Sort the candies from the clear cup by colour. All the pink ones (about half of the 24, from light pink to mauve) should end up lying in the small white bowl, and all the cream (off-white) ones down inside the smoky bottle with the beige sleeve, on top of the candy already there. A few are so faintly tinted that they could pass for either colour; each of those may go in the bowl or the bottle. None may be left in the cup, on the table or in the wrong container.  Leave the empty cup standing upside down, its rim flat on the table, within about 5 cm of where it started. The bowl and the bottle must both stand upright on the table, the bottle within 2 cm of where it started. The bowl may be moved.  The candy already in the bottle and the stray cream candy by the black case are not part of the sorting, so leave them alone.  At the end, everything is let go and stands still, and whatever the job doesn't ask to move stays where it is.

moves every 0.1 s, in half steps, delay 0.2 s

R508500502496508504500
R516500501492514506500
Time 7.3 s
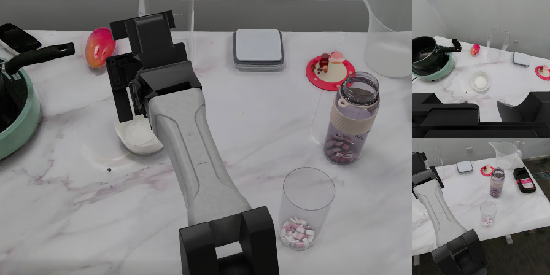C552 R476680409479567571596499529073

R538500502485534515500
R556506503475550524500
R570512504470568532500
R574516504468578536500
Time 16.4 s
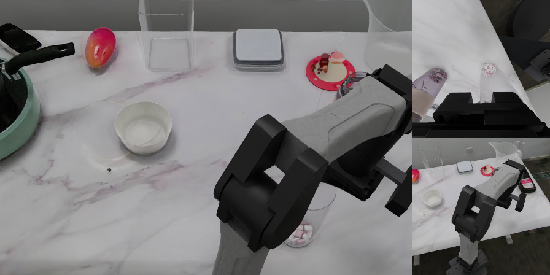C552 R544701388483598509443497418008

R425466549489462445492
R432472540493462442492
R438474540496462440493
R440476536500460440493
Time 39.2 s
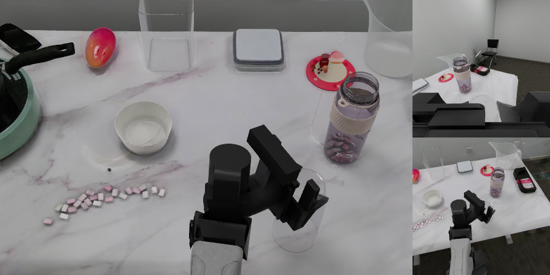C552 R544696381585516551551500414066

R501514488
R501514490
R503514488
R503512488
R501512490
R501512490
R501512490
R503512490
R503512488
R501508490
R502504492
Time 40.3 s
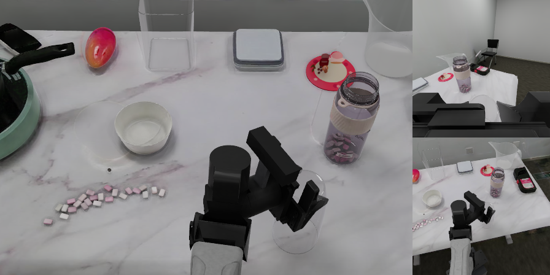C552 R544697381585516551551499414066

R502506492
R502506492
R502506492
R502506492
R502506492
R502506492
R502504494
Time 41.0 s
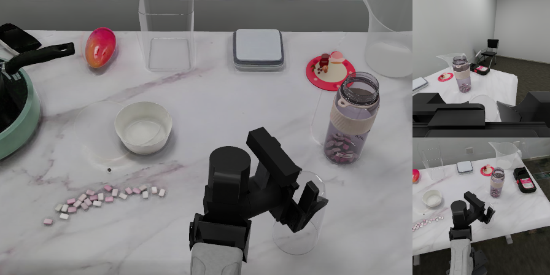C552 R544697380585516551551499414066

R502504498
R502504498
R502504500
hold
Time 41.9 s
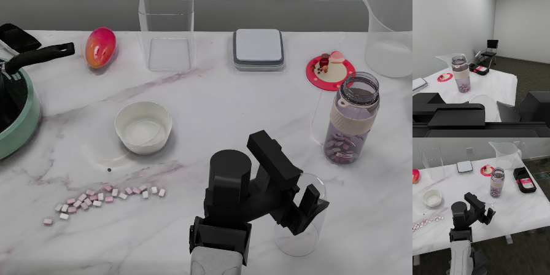C552 R544698380585515550551499414066

hold
hold
R500502498498500500514
R500502498498500500509
R500502498498500500509
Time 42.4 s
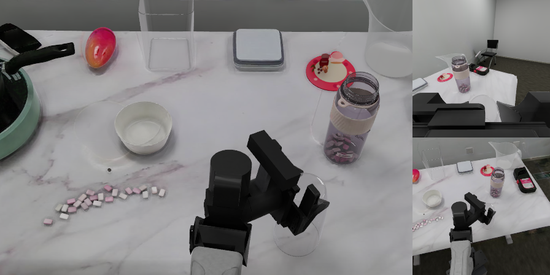C552 R544698380585515550551499414066

hold
hold
hold
hold
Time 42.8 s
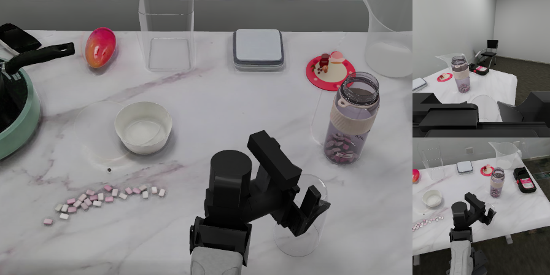C552 R544698380585515550551499414075

R498450502518498499500
R498400504536498496500
R496368498546498493500
R495356490546500493500
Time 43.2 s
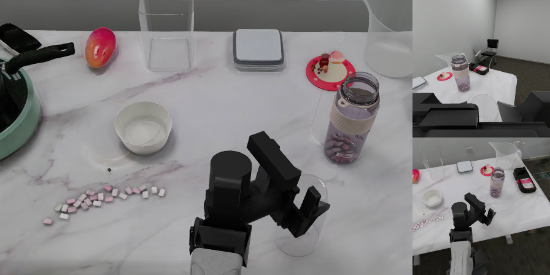C552 R544697379585515551552500414075

R474396500510486505500
R451430517479470517500
R418450537464454526500
R393458553462442534500
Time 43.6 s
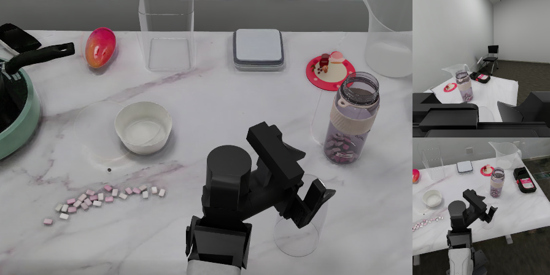C552 R543682376584511554554505416075

R373472558460436538500
R361482558458434539500
R345496557456432539500
R337506552452430537500
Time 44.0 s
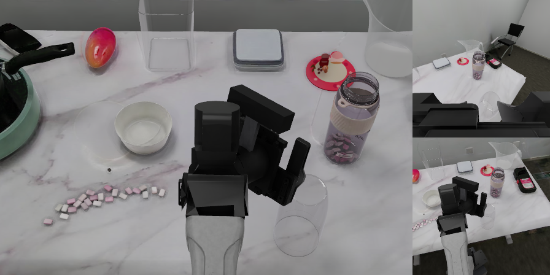C552 R527682380561546564576487437075

R326518542450430535500
R318524535448432533500
R313532521448434531486
R312538509448438527486
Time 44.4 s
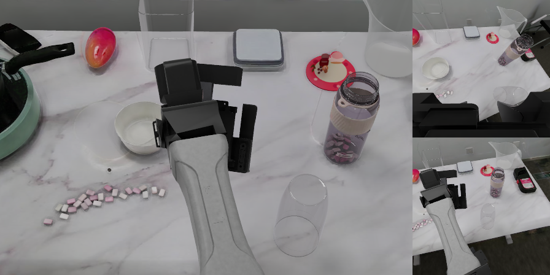C552 R503689386528578556596483477075

R319550489447444523479
R322556477447448521482
R348568467451464515472
R370576466456476509490
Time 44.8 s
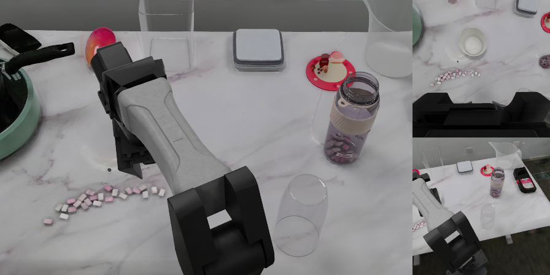C552 R475699386505595530598490516041

R412562475472490506492
R439544488486500505507
R462516502498504506500
R474506502500504504500
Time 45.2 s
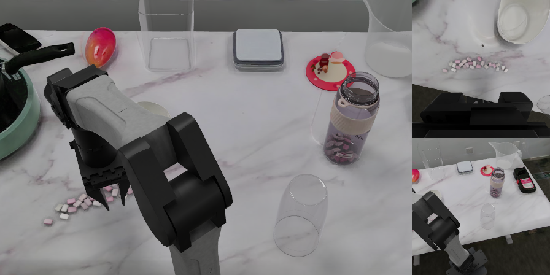C552 R459713380502600506595497532023

R480502501
R482500503
R482500503
R482500503
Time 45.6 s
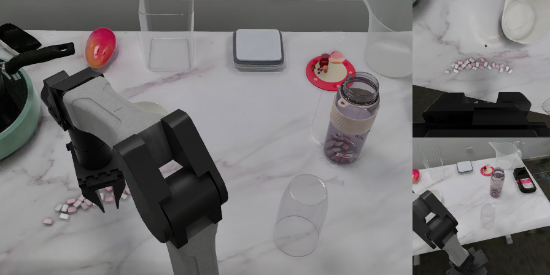C552 R457715379500600504595498531021

R482500503
R482500503
R484500505
R488498505
R492496506
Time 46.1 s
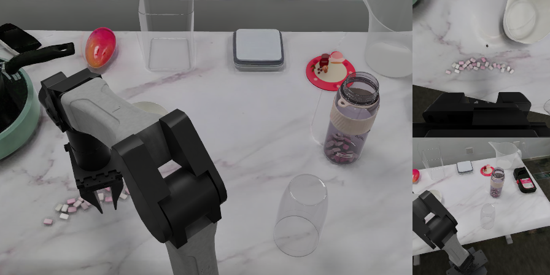C552 R456715379500600504595498530021

R492496506
R492494506
R494494506
R494494506
R494494506
R494494506
R494494506
R494494506
R494496506
R496498502
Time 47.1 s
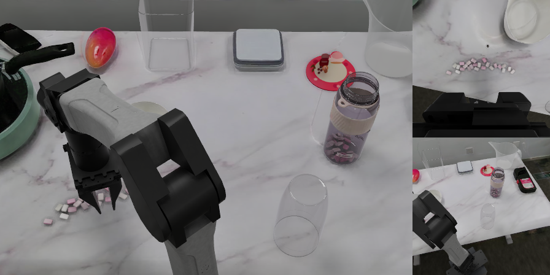C552 R455715379500600505595499530021

hold
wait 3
R496484504500494500500
R492468506502486500500
R481456517504454502500
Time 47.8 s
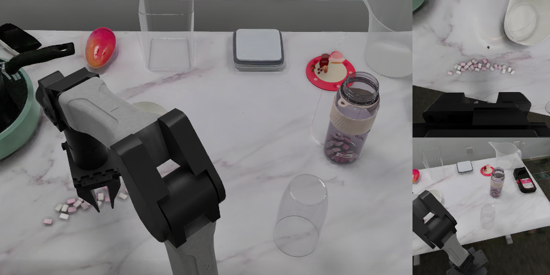C552 R454714380499600505595499530021

R469454524506424502500
R458466535508398500500
R454478537510382497500
R448488539512374495500
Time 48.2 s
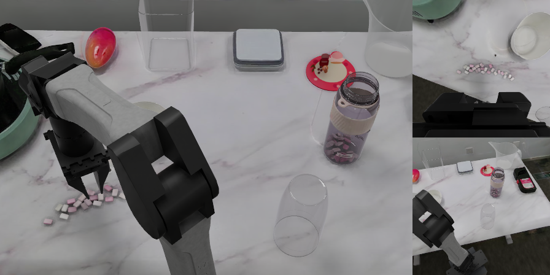C552 R449707383496600509587499549021

R444492539514370493500
R430518534511372489507
R417540527509376487507
R432572506499412486500
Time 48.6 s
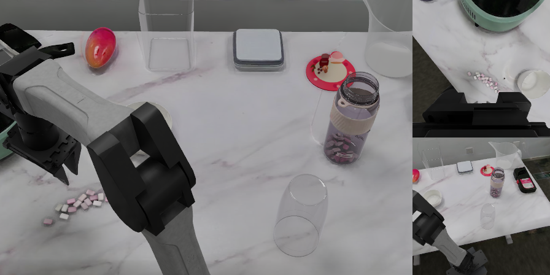C552 R438705388490599511544495590023

R457590489491448483500
R483576485491476485500
R495562486491490489500
R503544486494496492500
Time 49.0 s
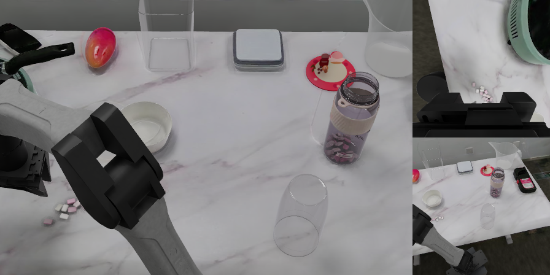C552 R426716388492599506503494600028

R509540483494498492500
R513538481493498490500
R513536479493498490500
R515528483493500490500
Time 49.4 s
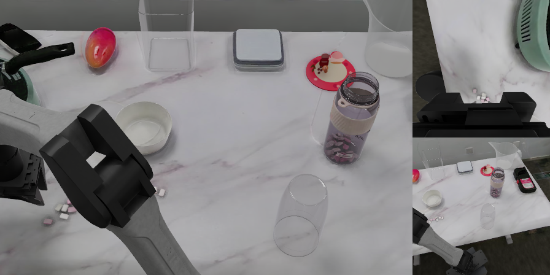C552 R424722387493600505501495600028

R517522487494500492500
R517520489496500492500
R517518489496500492500
R517518489496500492500
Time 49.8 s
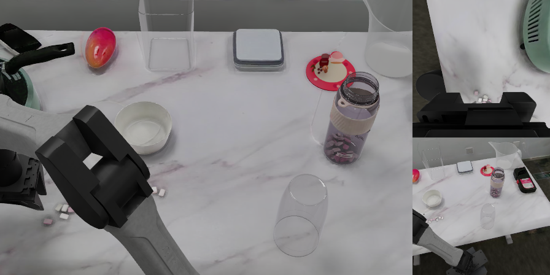C552 R424723386494600504500496600028

R517518489496500492500
R517518489496500492500
R517518489496500492500
R516514493496500494500
R510510495
R506504498
R504502500
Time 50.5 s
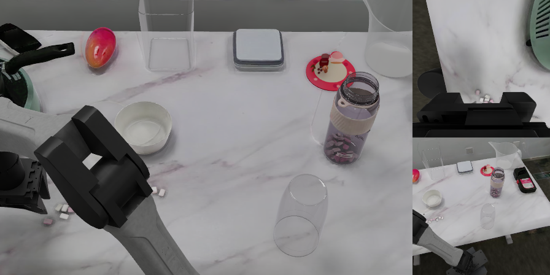C552 R425725385496600503500497600028

R504502500
R504502500
R504502500
R504502500
R504502500
R504502500
R504502500
R504502500
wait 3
R506510498498514498500
R508520496498526498500
R505534490496524496500
R499544486496518494500
R495540488496512496500
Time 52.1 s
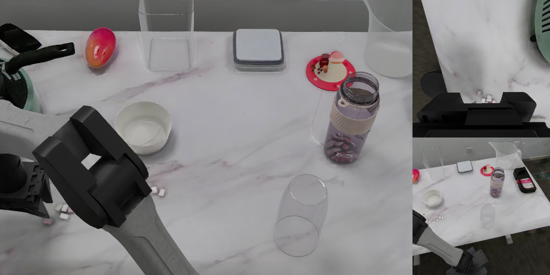C552 R426728384498600501505499600028

R495534488498510496500
R492522492500506500500
R490516497
R492508498
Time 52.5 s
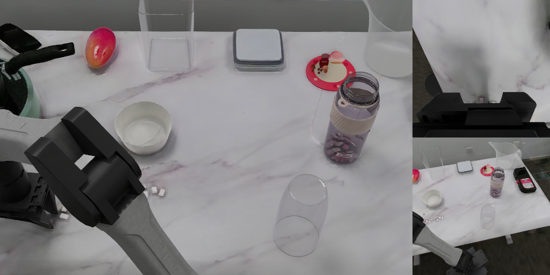C552 R427734382502600499511501599028

R492508496
R492508496
R492508498
R492508496
R492508496
R492508496
R492508498
R492508496
R492508496
R492508496
R492508496
R492508496
R492508498500502500472
R492508496500502500472
R494510498502500500486
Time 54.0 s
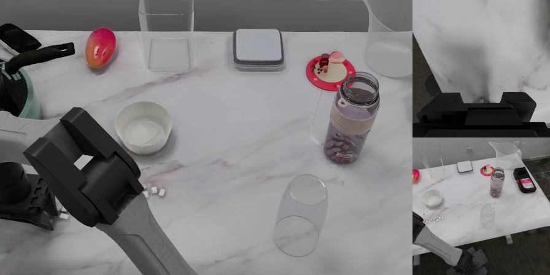C552 R427735382502600498512501599021

R494508500502500500493
R494508500502500500493
R494508500502500500493
R494508500
R494508500
R494508500
R494508500
R494508500
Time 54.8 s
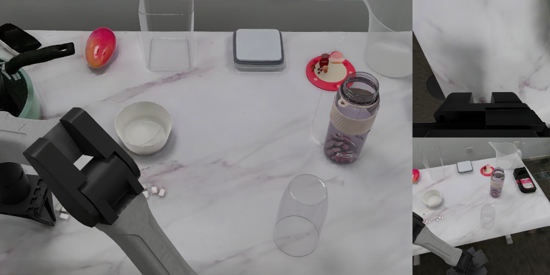C552 R426735382502600498513502599007

R496508500
R496508500
R496508500
R496508500
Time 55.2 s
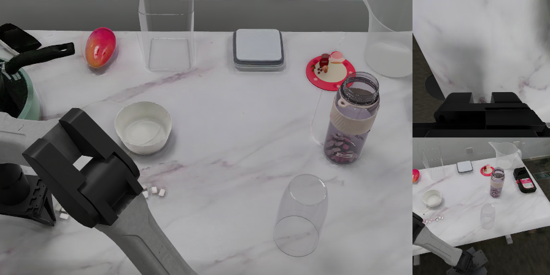C552 R426735382502600499513501599007

R496508500
R494508500
R496508500
R496508500
R488480505504500508493
R483450509509500515493
R479400519511502519493
R474350528513504521493
R483304555520518531493
R495284582529530542493
R535314618535552550493
R569352644539568552493
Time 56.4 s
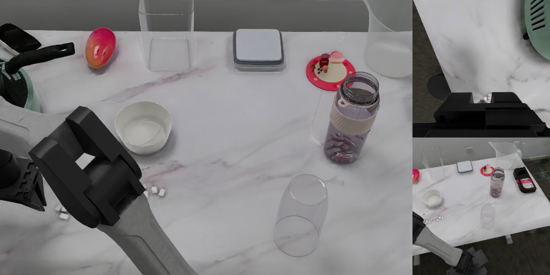C552 R424720385498600502516498599007

R597398652539578550493
R617430641537578546493
R637454618533578542493
R647462605532576540493
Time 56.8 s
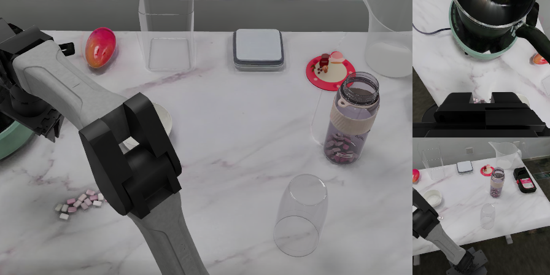C552 R432702411475593529551487585007

R654480589528574538493
R655496577526572536493
R623550543508558526493
R587594515491544517493
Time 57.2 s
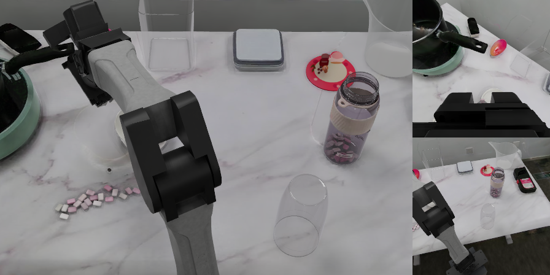C552 R454704433474578556583488554007

R540602492481528509493
R511604481476516505493
R503572480482510503493
R499534486490508503493
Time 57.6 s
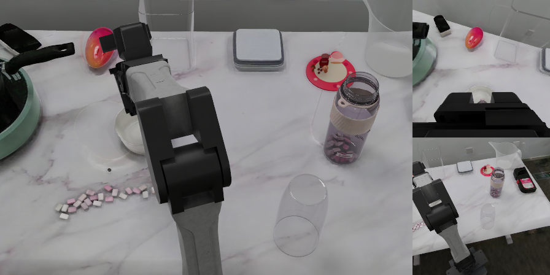C552 R466720438481579559594497534007

R498502494498504504493
R496490498
R498490496500502502518
R500492494500500500518
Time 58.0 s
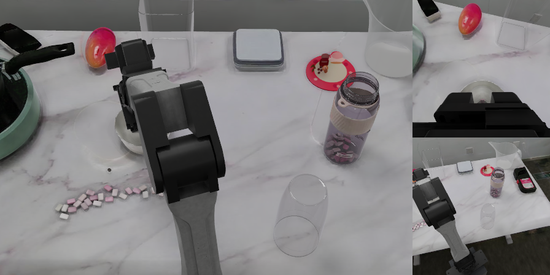C552 R466729436483582554595500531007

R502490496500500500516
R504490496
R504490496
R504490496
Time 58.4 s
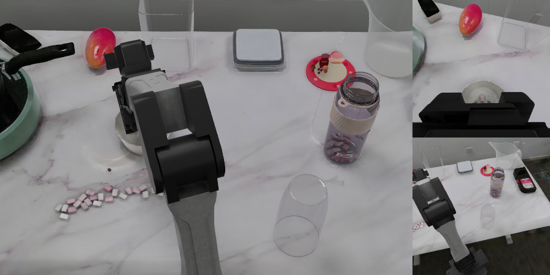C552 R466729436483582554595500531025

R504490496
R504488496
R504490496
R504488498
R504488498
R504488498
R504488498
R504488498
R504488498
R502488500
R500452506512500503500
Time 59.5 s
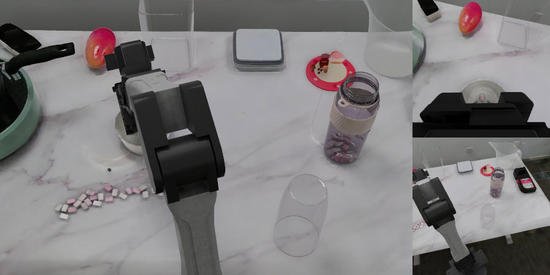C552 R466730435483583553595500531024

R499416512520500507500
R491376489510486495500
R482348467495472484500
R469360446484444471500
R460380434482422465500
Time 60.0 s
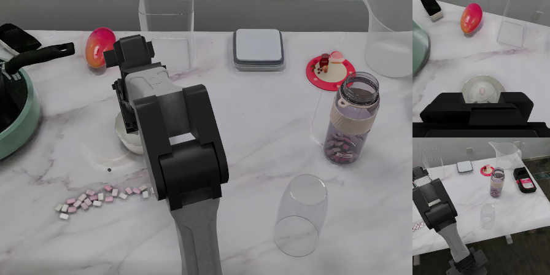C552 R467723430484586548594499533024

R463438416470414462491
R463484412462414464491
R461540448468440474500
R460578474477466483500
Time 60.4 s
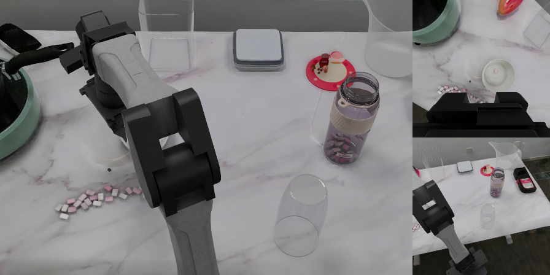C552 R462709412490597521576494565015

R470570496488486493500
R480552499494496496500
R488536497
R490532495496500498500
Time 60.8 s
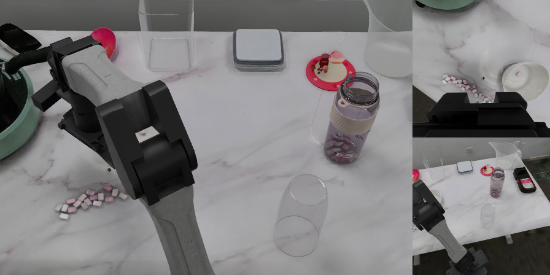C552 R456720405497600505562498578016

R490526493
R490522495
R492514496
R494510498
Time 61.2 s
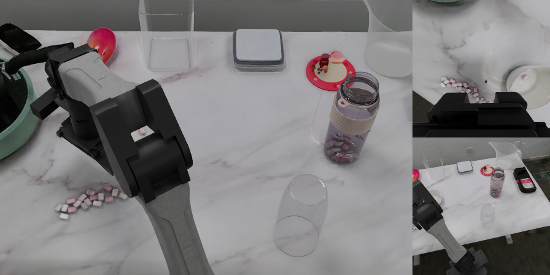C552 R455724405498600503561499579016

R496508500
R496508500
R496508500
R496508500
R498506498
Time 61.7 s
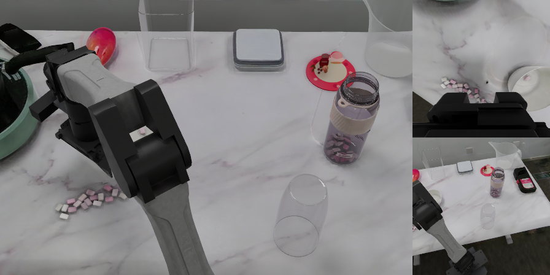C552 R454725404498600503562499579016

R500504498
hold
hold
hold
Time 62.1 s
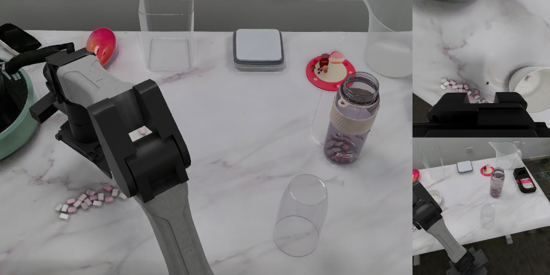C552 R454725404498600503562499579016

hold
R494508496
R490516493498498498500
R489528487494500496500
R489540485494502496500
R491542487494502496500
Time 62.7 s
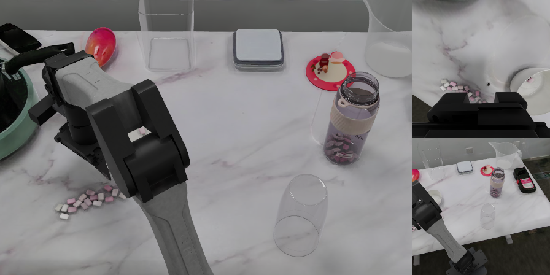C552 R453727403499600502561499579016

R493536486494504496500
R494524492
R496516498
R498508500
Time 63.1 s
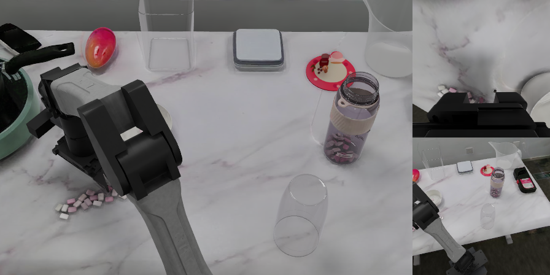C552 R451734401501600499562500579016

R498504500
R498504500
R498506500
R498504500
R498504500
R498504500
R498504500
R498504500
R498504500
R498504500
R498504500
R498504500
R498504500500500500485
R498504500500500500485
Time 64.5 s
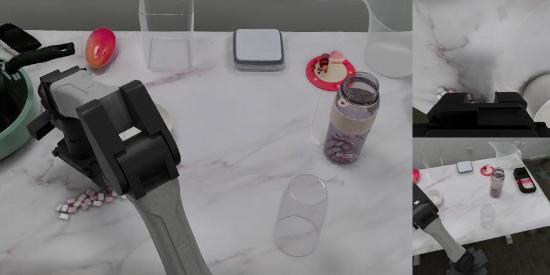C552 R451735401501600499562500578016

R502504504500500498494
R502504504500500498494
R502504506500500498494
R502504506
R504504506
R504504506
R504504506
R504504506
R504504506
R502504506
R502504504
R502504504
R502504504
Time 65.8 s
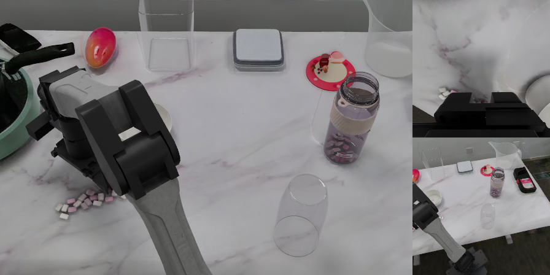C552 R451735401500600498563502578007

R502504504
R502504504
R502504504
R497476510508500506494
R493446516517500511494
R496406530521504513494
R501364542525510517494
R517354587544528527494
R534364632563546540494
R567396650571560544494
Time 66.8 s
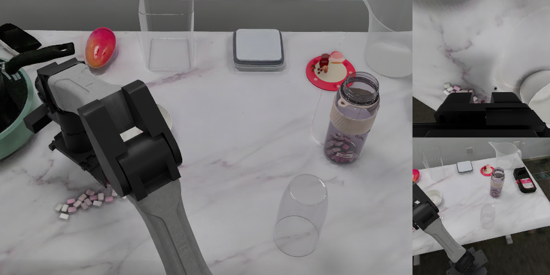C552 R450728403498600501564500577007

R590424639567562542494
R598476596550560535494
R592516571538556532494
R553542523515540521494
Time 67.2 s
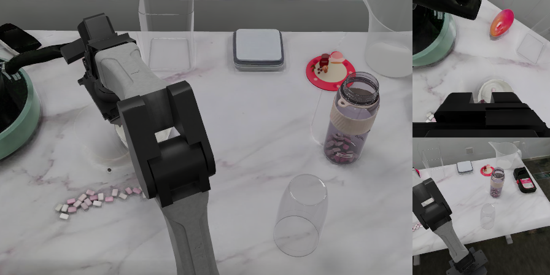C552 R459716431480587544585493552007

R517550487497524512494
R495532480494512508494
R487526483494506506494
R489516483494504502494
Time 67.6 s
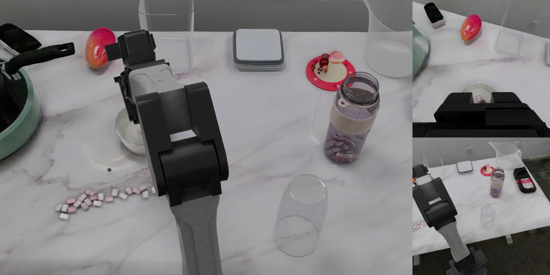C552 R468725437482581556594498533007

R491506487
R493496490500500502518
R498494492500500500518
R498494494502500500516
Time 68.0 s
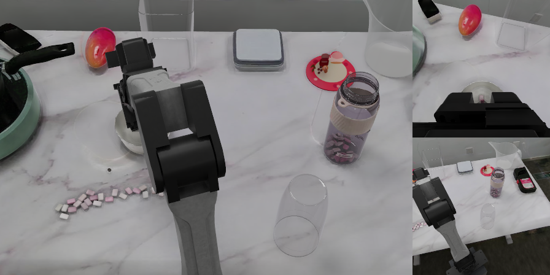C552 R466729436482582554595500531007

R498492494
R498492494
R500492492
R500492492
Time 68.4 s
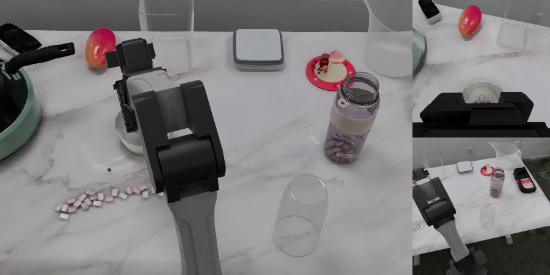C552 R466729436482582554595501531024

R500492492
R500490494
R500490494
R500488496
R500488496
R498488498
